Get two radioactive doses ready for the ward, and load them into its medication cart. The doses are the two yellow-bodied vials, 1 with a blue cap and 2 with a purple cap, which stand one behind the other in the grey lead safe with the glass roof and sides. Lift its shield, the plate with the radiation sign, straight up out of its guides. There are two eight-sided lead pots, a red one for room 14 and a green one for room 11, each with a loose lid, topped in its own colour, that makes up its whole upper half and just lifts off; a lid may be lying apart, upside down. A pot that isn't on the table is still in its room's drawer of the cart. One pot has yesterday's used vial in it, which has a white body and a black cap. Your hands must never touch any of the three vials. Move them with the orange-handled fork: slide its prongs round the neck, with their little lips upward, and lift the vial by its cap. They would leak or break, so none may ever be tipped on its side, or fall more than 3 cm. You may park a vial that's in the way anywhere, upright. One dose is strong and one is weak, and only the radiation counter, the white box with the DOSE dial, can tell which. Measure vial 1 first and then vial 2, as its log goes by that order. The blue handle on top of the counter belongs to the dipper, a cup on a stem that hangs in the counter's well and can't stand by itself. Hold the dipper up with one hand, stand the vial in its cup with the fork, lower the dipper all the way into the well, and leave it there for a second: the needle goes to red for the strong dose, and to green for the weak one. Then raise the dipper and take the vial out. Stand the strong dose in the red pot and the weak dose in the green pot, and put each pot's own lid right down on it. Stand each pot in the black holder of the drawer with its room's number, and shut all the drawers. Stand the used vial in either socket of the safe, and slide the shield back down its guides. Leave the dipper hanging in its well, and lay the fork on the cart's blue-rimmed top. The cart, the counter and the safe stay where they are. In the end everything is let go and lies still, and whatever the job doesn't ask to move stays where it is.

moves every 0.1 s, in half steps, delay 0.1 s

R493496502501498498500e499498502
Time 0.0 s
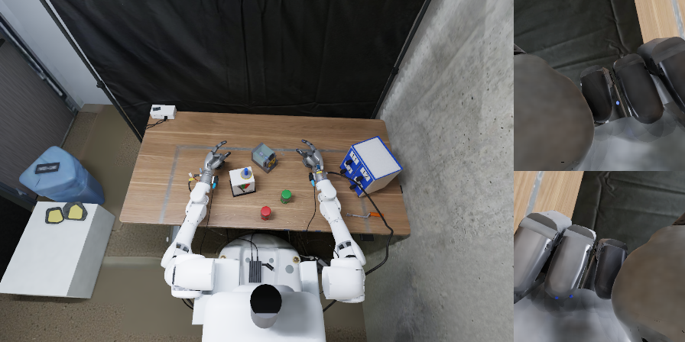C562 R556792440410489542467454417096e593770300 L466789434592480535477546586096e425772296

R473482502507492492500e500496511
R444462506513484484500e499490523
R418444507521478474500e499484536
R395428504528470468500e497478546
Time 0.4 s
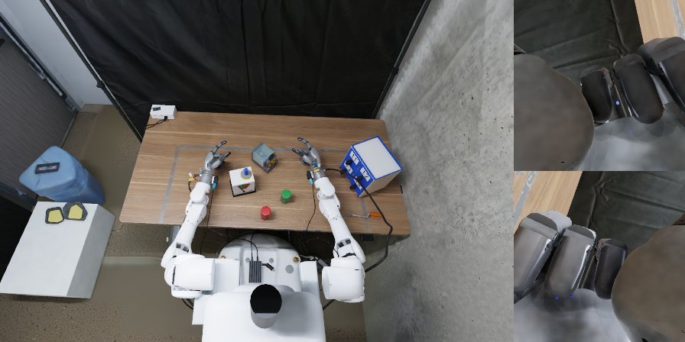C562 R548789441406495534470462413096e593769303 L466789434592480535477546586096e425772296

R377422497532464461500e496472554
R369426490535460454500e498464561
R364436479540456447500e498458566
R368450470542454441500e497452568
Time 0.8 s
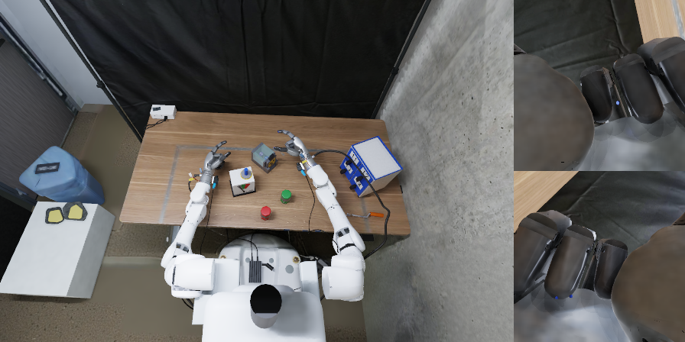C562 R523777438403520510488490401096e592763313 L466789434592480535477546586096e425772296

R383470465542454437500e497446568
R403490462543454433500e500440566
R430510466543456429500e499436564
R459528473542458426500e501434558
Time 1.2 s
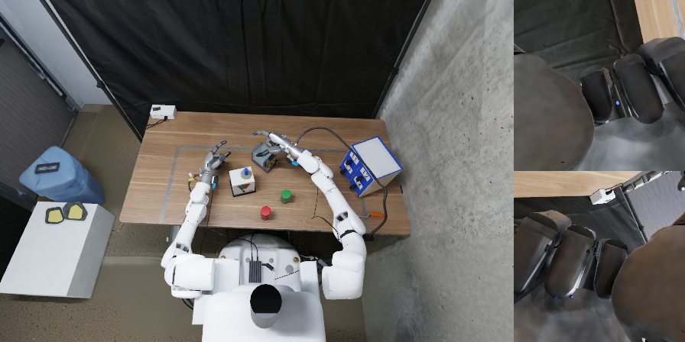C562 R501776429422562492523516404096e591753325 L466789434592480535477546586096e425772296

R491534486540462425500e500432554
R519538501537468427500e501432548
R545536516534472430500e500432543
R561528524531476433500e500436539
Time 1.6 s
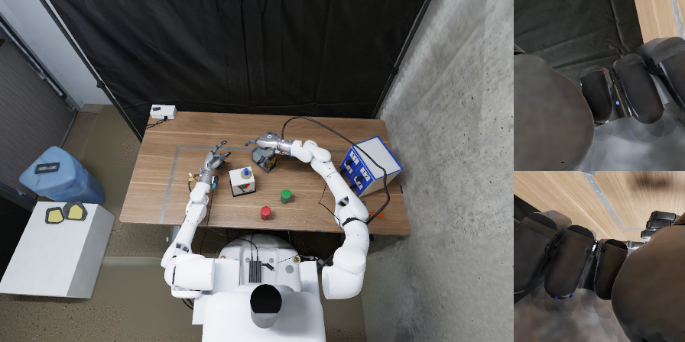C562 R501786426467594498556518419096e591741335 L466789434592480535477546586096e425772296

R575520534527482437500e501440530
R576508536523486447500e501448524
R569500533519488458500e501458520
R556496528512494468500e501468513
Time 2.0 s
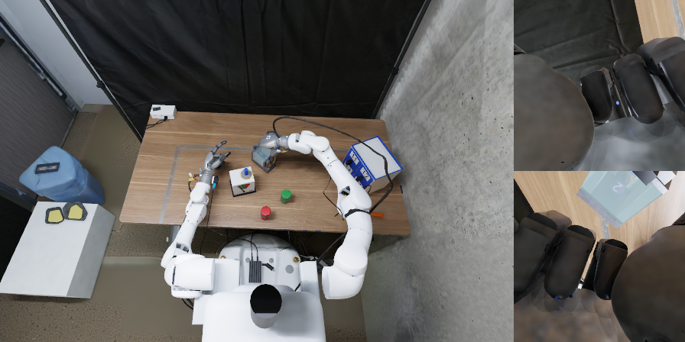C562 R513791431504599512570506429096e591732340 L466789434592480535477546586096e425772296

R536496518507498481500e502480507
R516496508503498493500e503492503
R506500502
hold
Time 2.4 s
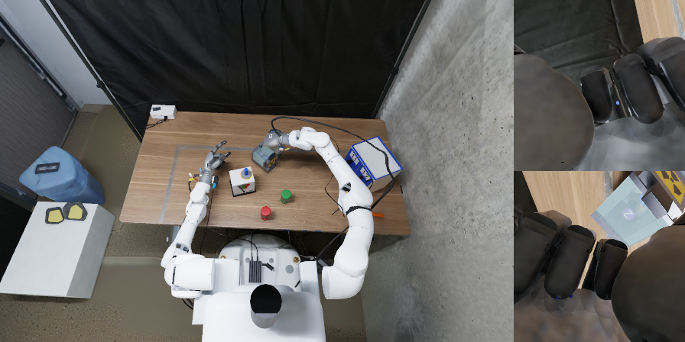C562 R521791434518597518573500432096e591727342 L466789434592480535477546586096e425772296

hold
hold
R498498499503500499460
R498498499503500499460
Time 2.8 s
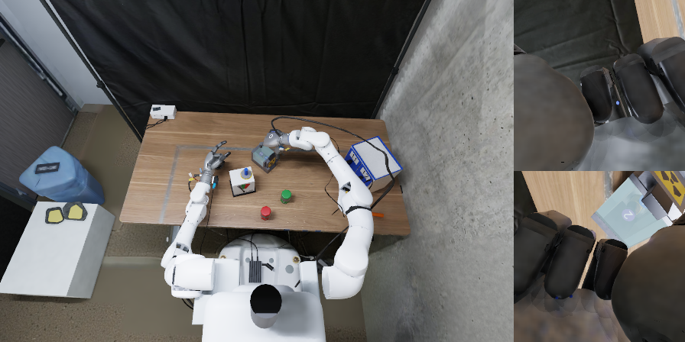C562 R521791434518597519573499432084e591727342 L466789434592480535477546586096e425772296

R499500497502500501471
R502502501500502500490
hold
hold
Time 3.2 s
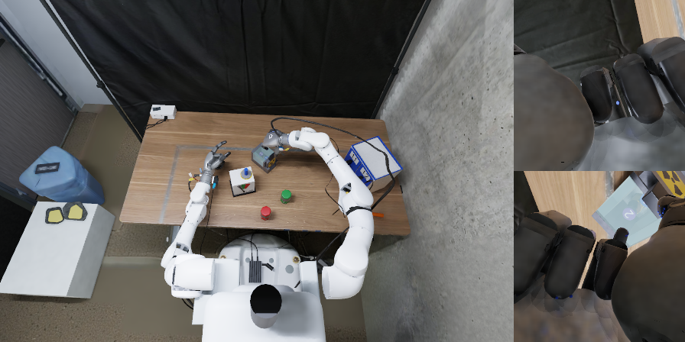C562 R521791434518596519573500431042e591728342 L466789434592480535477546586096e425772296

hold
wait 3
R498516493
R496530488
R498538484
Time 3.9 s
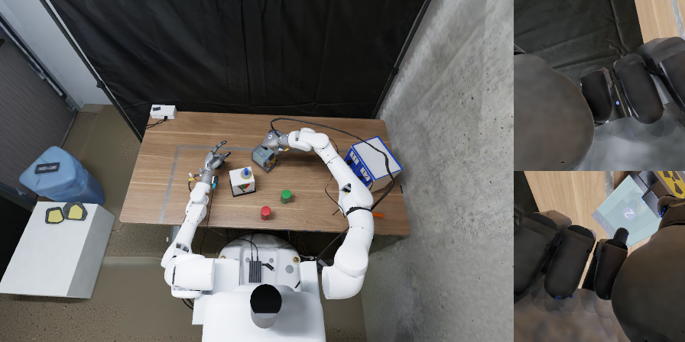C562 R521791434518596519573500431042e591728341 L466789434592480535477546586096e425772296

R501534487
R500526494
R503522499
R503520499
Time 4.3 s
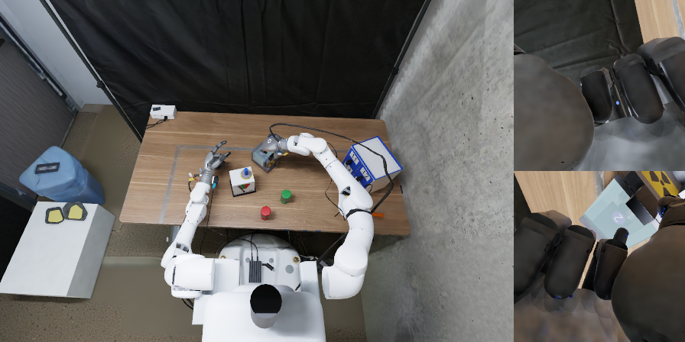C562 R520797432518596519573500431042e592731340 L466789434592480535477546586096e425772296

R501520498
R501518498
R500518500
R500514500
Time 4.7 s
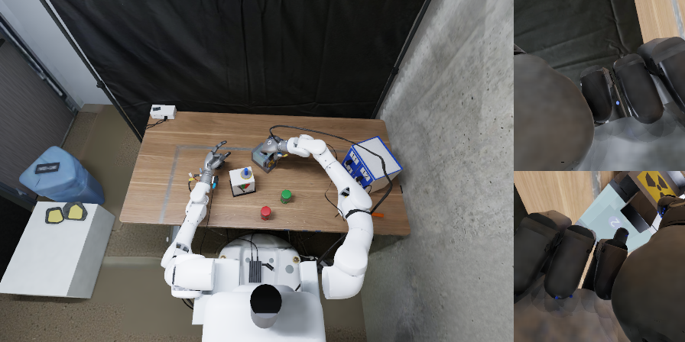C562 R520800432518596519573500431042e592732340 L466789434592480535477546586096e425772296

R500508500
hold
hold
hold
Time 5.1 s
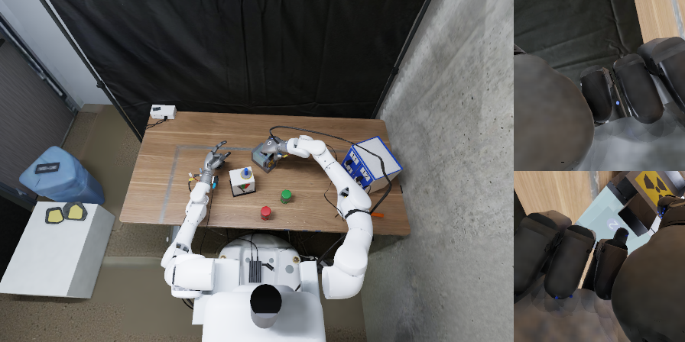C562 R520801432518596519573500431042e591732340 L466789434592480535477546586096e425772296

R500502500500498500460
R500502500500498500460
R502500501500500500488
R500500500500500500491
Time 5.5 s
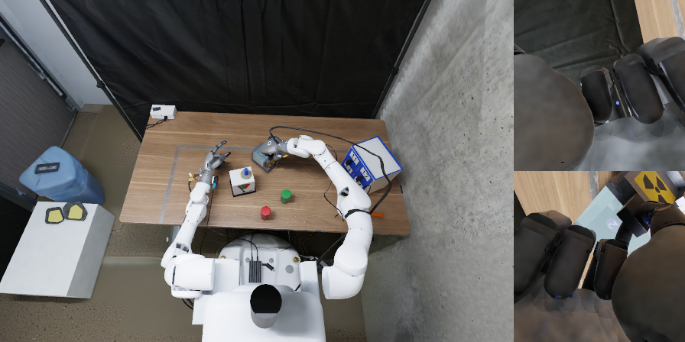C562 R520802432518597519573500432012e591732340 L466789434592480535477546586096e425772296

R500500500500500500491
R500500500500500500491
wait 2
R500494500
R502488501
R502468501
R502450501
R501438503
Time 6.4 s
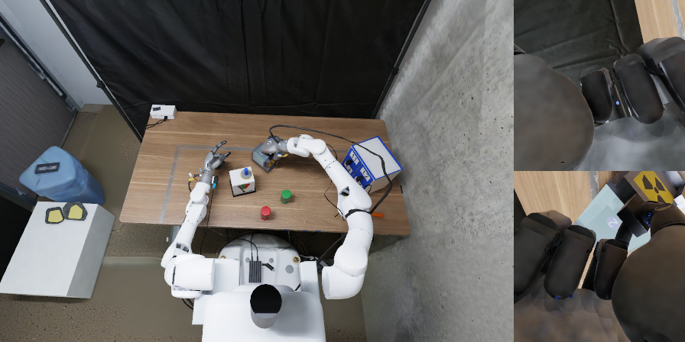C562 R520799432518597518573499431012e591731340 L466789434592480535477546586096e425772296

R500434504
R499454504
R498476506
R499492502
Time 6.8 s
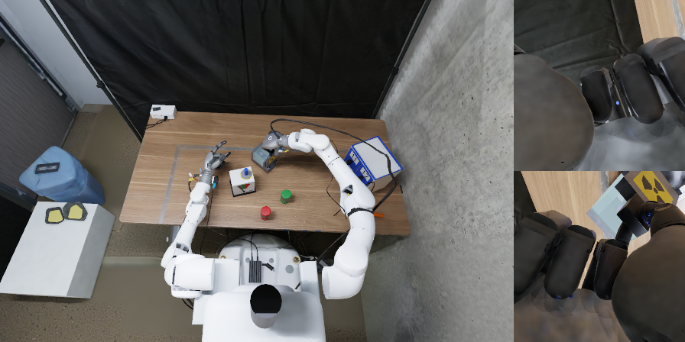C562 R521790432519596519573499432012e593729340 L466789434592480535477546586096e425772296

R499494502
R499494502
R499494502
R499494502
R499496502
R497496501
hold
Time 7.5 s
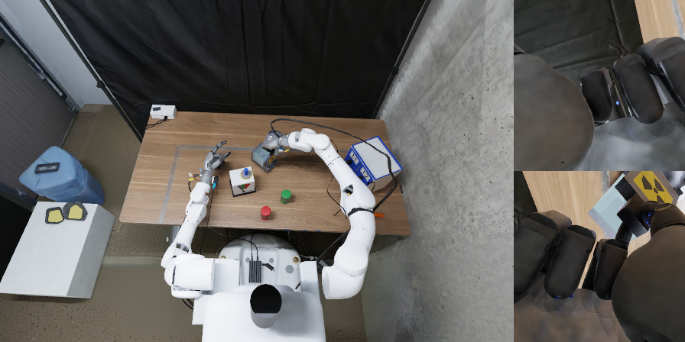C562 R521790432518596519573500432012e594728340 L466789434592480535477546586096e425772296

R528498505
R557498507
R573502511499502497491
R577504513
R575504512
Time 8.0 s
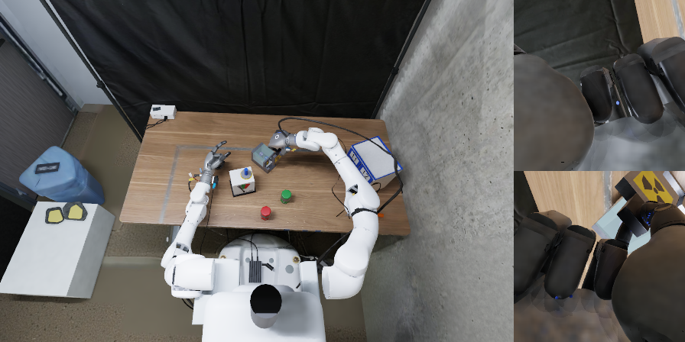C562 R530789433518597519573500432012e597727339 L466789434592480535477546586096e425772296

R573506511
R574512509
R574516508
R572518509497502497491
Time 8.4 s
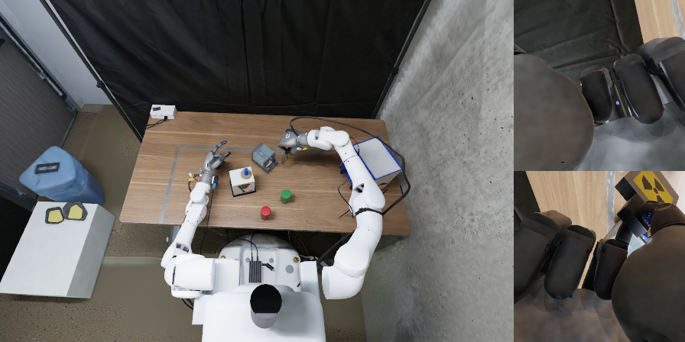C562 R542790435518597519574500432012e600724339 L466789434592480535477546586096e425772296

R554530506
R530536505
R515538500
R511534498
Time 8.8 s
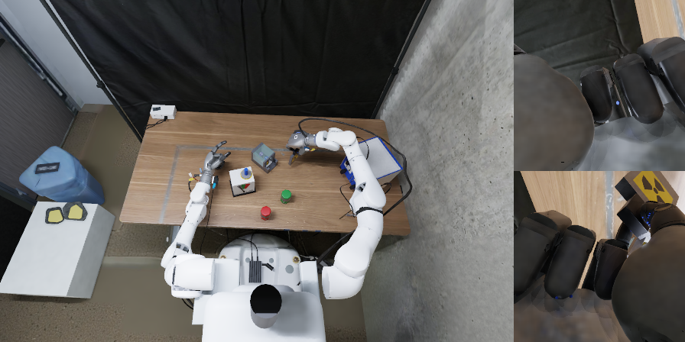C562 R551794436519596519573499432012e600723339 L466789434592480535477546586096e425772296

R510528497
R506526496
R503524497
R501522496
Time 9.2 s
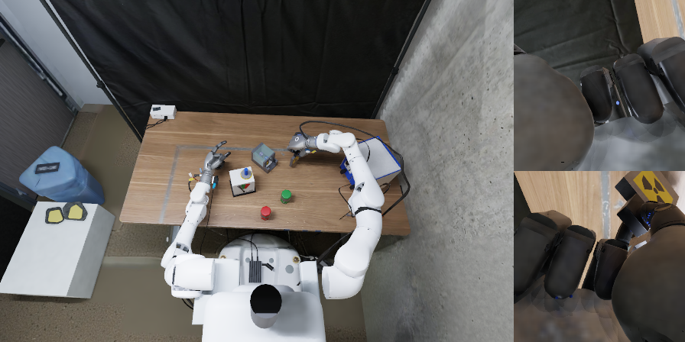C562 R553799436519596518573499432012e599724340 L466789434592480535477546586096e425772296

R501522498
R501522498
R501520496
R501514498
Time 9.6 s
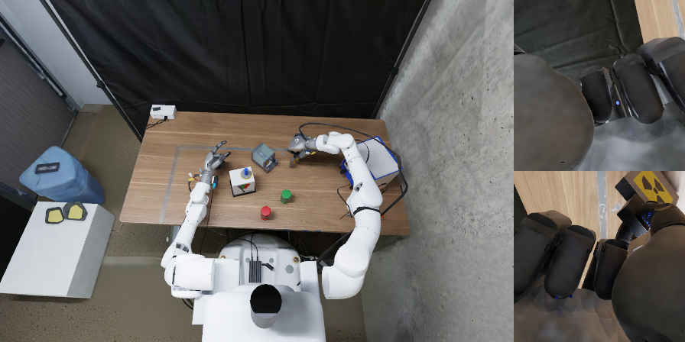C562 R553802436519596518573499432012e597724340 L466789434592480535477546586096e425772296

R501510498
R501506498
R501504498
R501504498
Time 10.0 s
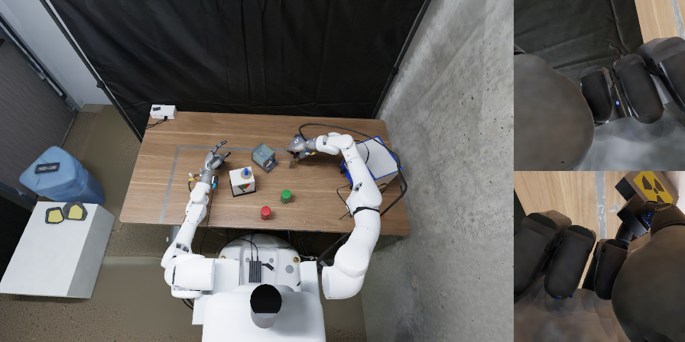C562 R553803436519597518573499432012e597725340 L466789434592480535477546586096e425772296

R501504498
R501504498
R501504498
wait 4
R500500500501500498540
R500500500501500498540
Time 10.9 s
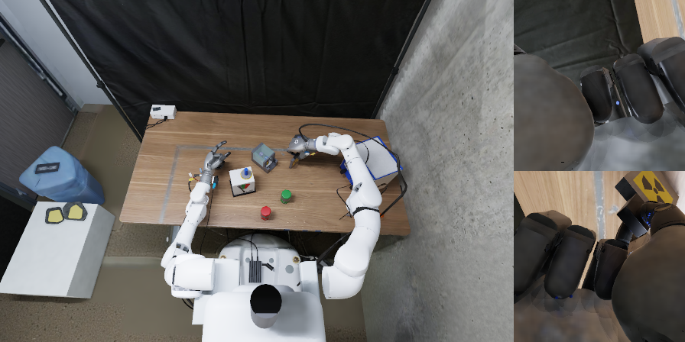C562 R553803436519596518573498432015e597725340 L466789434592480535477546586096e425772296

R500500500500500500540
R504502500500500500519
R503502499498500499509
hold
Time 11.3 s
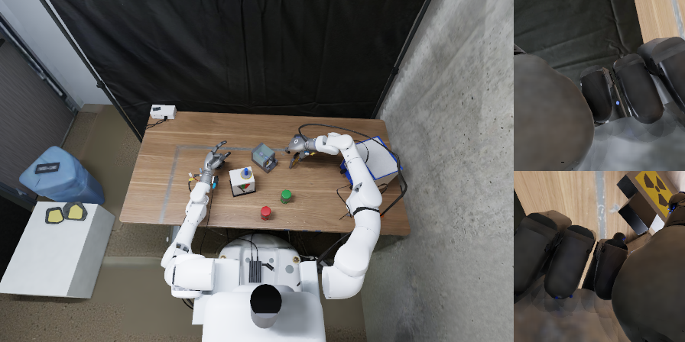C562 R553803436519596518573498432060e597725340 L466789434592480535477546586096e425772296

hold
hold
hold
hold
hold
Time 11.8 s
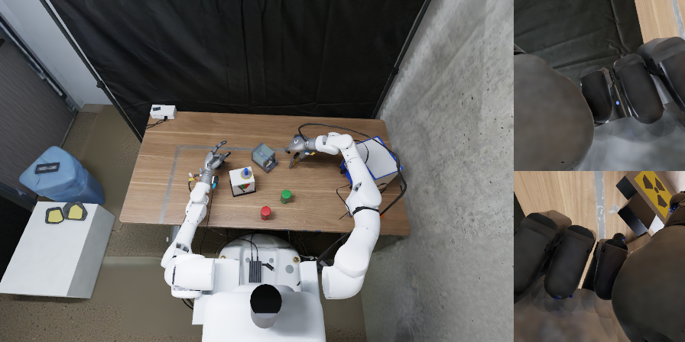C562 R553803436520596518573498432061e597724340 L466789434592480535477546586096e425772296

R497468497
R496436494
R475446477504496501500
R460478459504492500500
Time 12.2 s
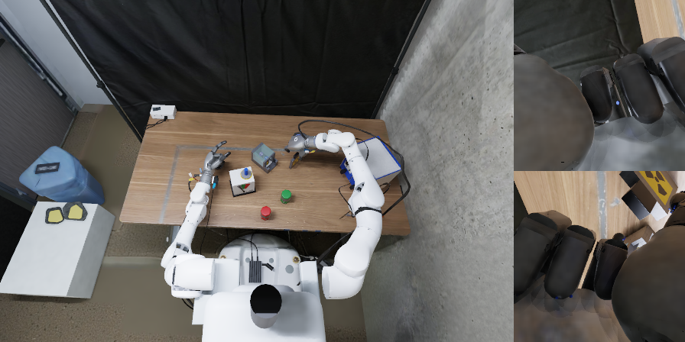C562 R552798435520597517573497432061e599724340 L466789434592480535477546586096e425772296

R452502442502490501500
R452510441500490500500
R453510443500492500500
R449512444500492500500
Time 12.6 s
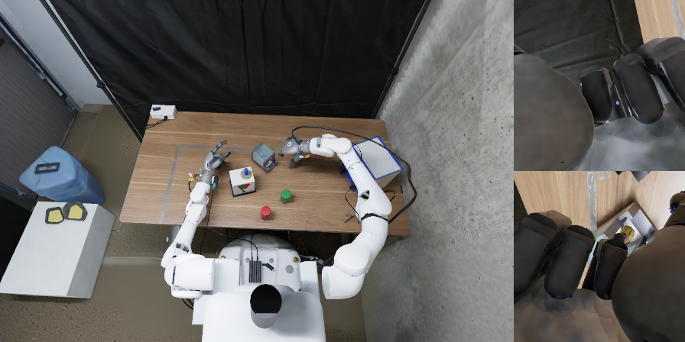C562 R544795427519596520577498436061e606727334 L466789434592480535477546586096e425772296

R467508464
R471508459500494500500
R468508451502494501500
R456510436502490501500
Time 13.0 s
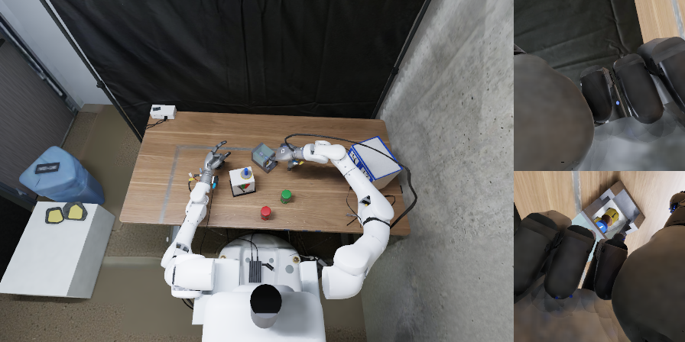C562 R535796417518596522580498440061e609731330 L466789434592480535477546586096e425772296

R474510458500494500500
R479508455500494500500
R476506446500494500500
R467508429500490500500
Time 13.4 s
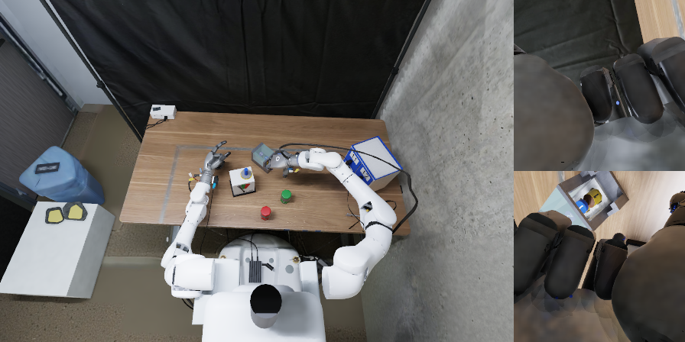C562 R529797408517596523583499444061e612734326 L466789434592480535477546586096e425772296

R480508453
R484508453500494500500
R484508442500494500500
R479510427500492500500
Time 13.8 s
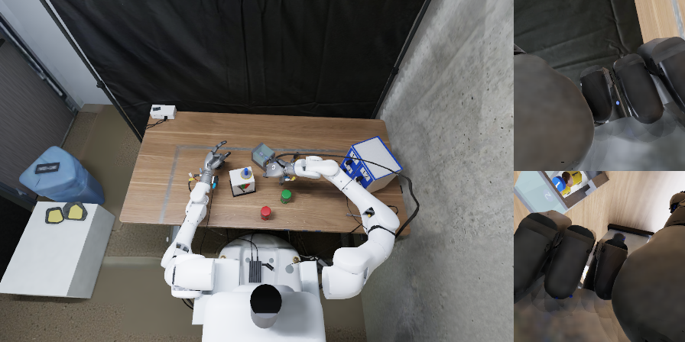C562 R524798397516596524585499448061e614736322 L466789434592480535477546586096e425772296

R488508453
R489508451500494500500
R488508442503494499500
R484510425502490501500
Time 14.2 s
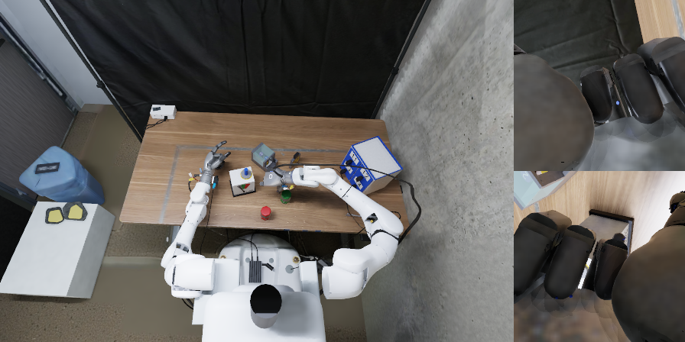C562 R521799388515596525587499451061e617737319 L466789434592480535477546586096e425772296

R490508449
R494506450500496500500
R491506441501494498500
R488510427500492500500
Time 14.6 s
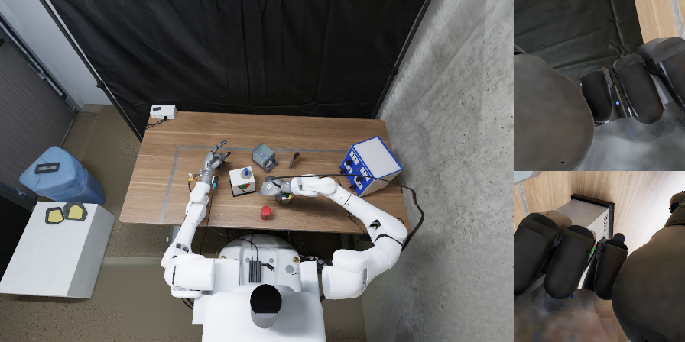C562 R518801375514595527590500456061e620738313 L466789434592480535477546586096e425772296

R494508450
R497506458500496500500
R497504464501496498500
R496504462
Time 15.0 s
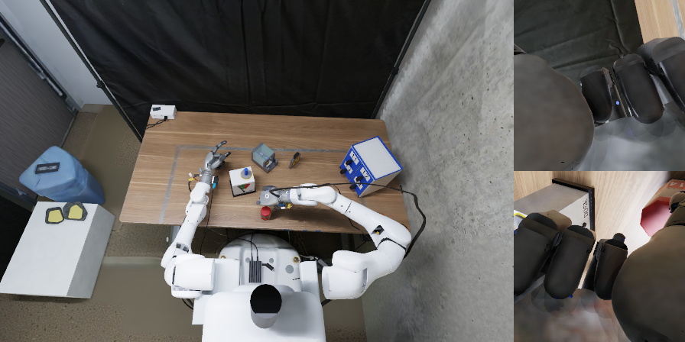C562 R517802365513595528591500459061e623738309 L466789434592480535477546586096e425772296

R499504470500496500500
R499504474
R499504480
R498502482
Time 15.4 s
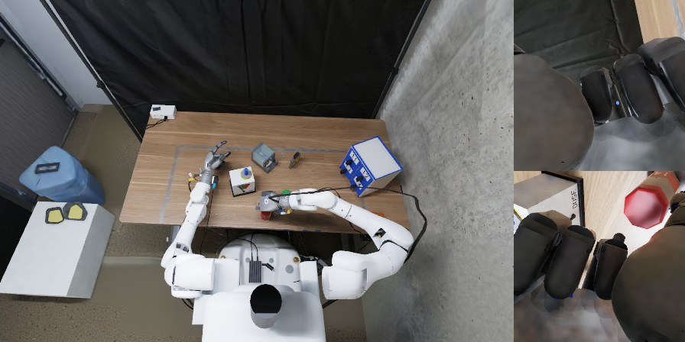C562 R516802360512595528592500461061e624738307 L466789434592480535477546586096e425772296

R500504483500498500500
R500504483
R500502485
R500502489
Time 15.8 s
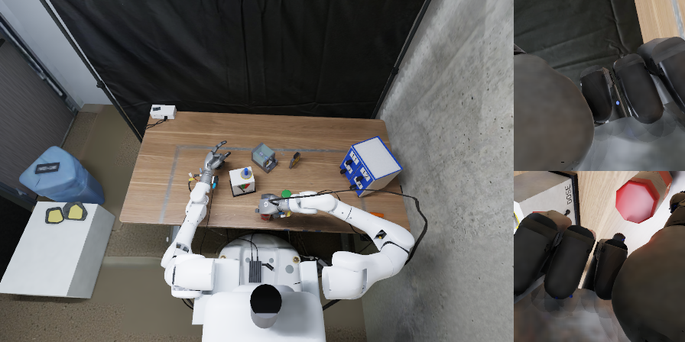C562 R516803357512595529593500462061e624738306 L466789434592480535477546586096e425772296

R501502496
hold
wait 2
R499514514500504500500
R495524528500508500500
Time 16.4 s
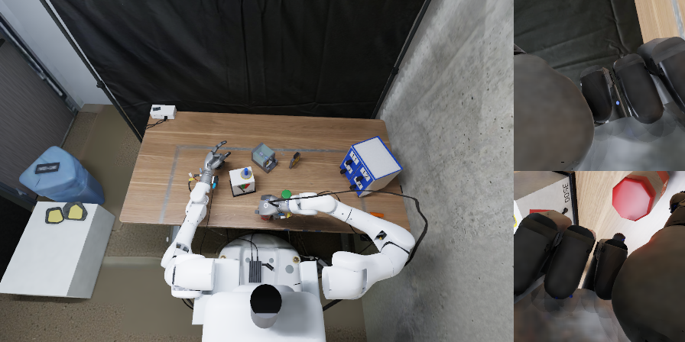C562 R516803357512595529593500462061e624738306 L466789434592480535477546586096e425772296

R493526529500510500500
R494520521500508500500
R496520509
R497520501
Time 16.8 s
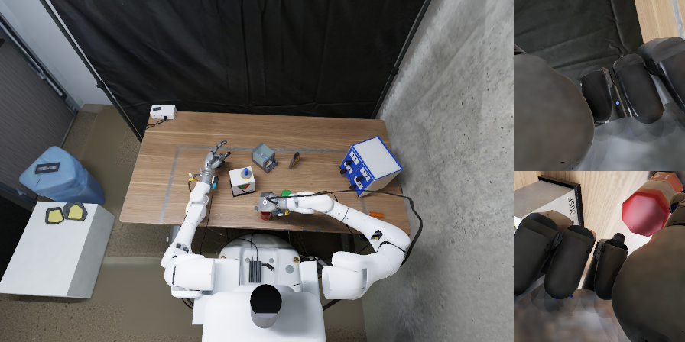C562 R515808362514595529590500457061e622741307 L466789434592480535477546586096e425772296

R497518497
R497518497
R498516499
R498516499
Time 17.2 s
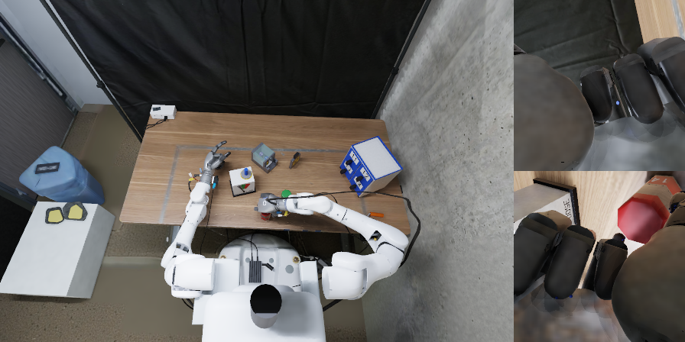C562 R515811362514595529590499457061e622742306 L466789434592480535477546586096e425772296

R498516499
R499510497
R499504497
hold
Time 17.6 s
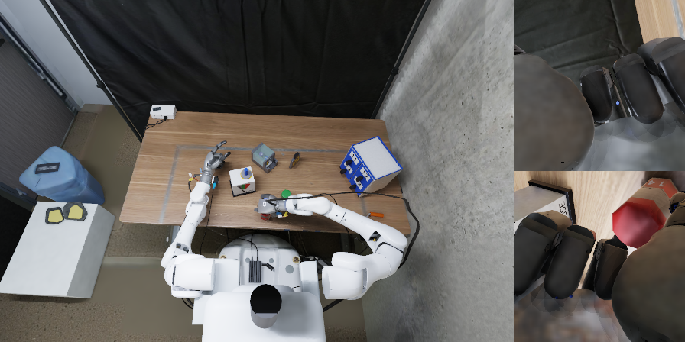C562 R515813362514595528590499457061e621743306 L466789434592480535477546586096e425772296

hold
R498500499499500502460
R499500502500500500460
R502500501500500500460
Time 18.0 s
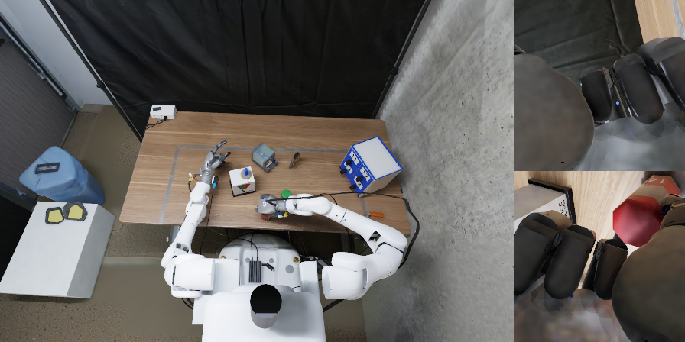C562 R515813362514595528590500457046e621743306 L466789434592480535477546586096e425772296

R502500501500500500460
R500500500500500500460
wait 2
R500494500
R499488502
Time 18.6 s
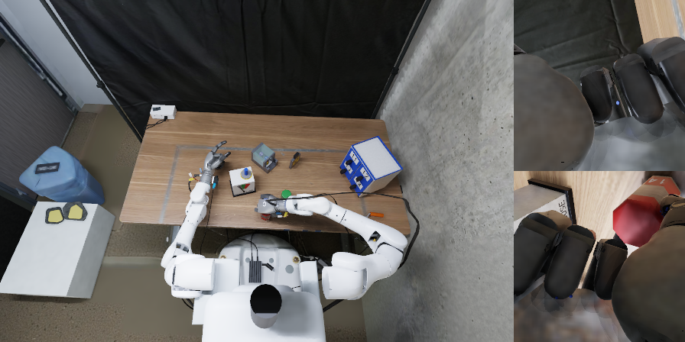C562 R515813362514595528590500457046e621743306 L466789434592480535477546586096e425772296

R499472502
R497458501
R497444503
R499440504
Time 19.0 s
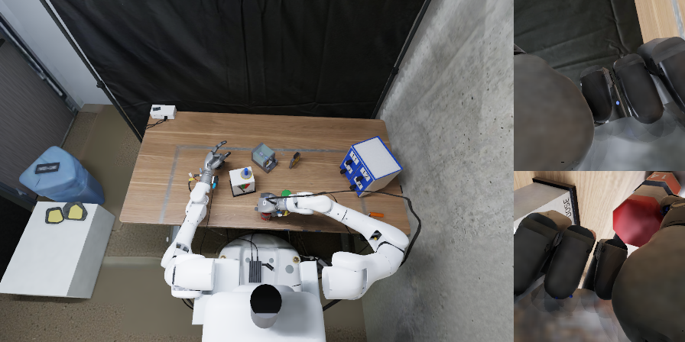C562 R515809361514595527590499457046e622742307 L466789434592480535477546586096e425772296

R500458506
R500482506
R499496502
hold
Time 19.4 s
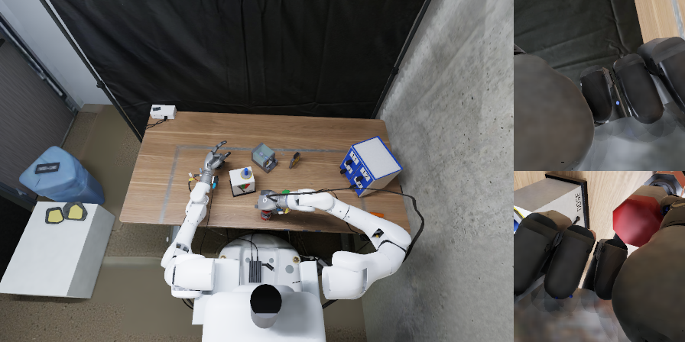C562 R515802362514595528590499457046e622740308 L466789434592480535477546586096e425772296

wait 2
R471488504
R444478506500496500490
R428472504499494502490
R426488508500494500490
R422506508
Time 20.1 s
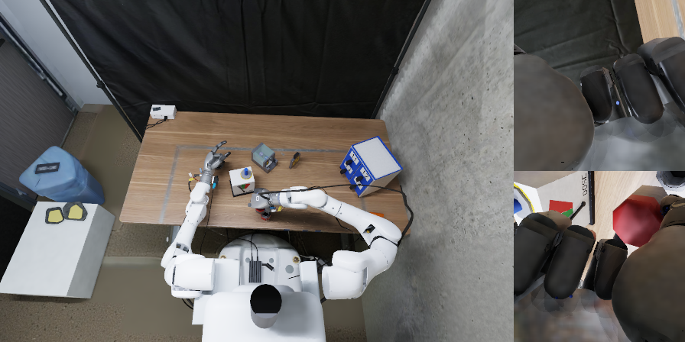C562 R506799363514595528591499458046e616743314 L466789434592480535477546586096e425772296

R427514506500494500490
R439532502
R447548505
R453556499498496499490
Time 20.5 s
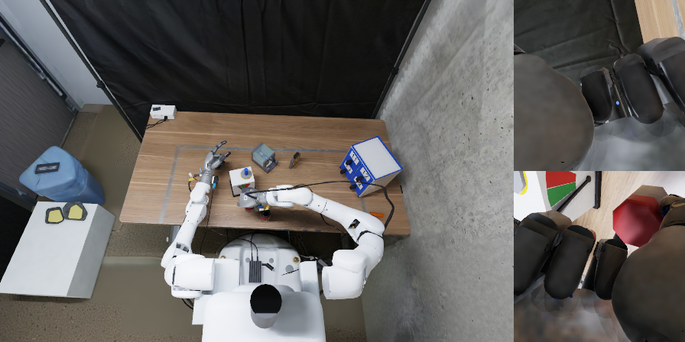C562 R493803365514594530592499461046e605749320 L466789434592480535477546586096e425772296

R459554495
R467548496
R475540497
R480534496
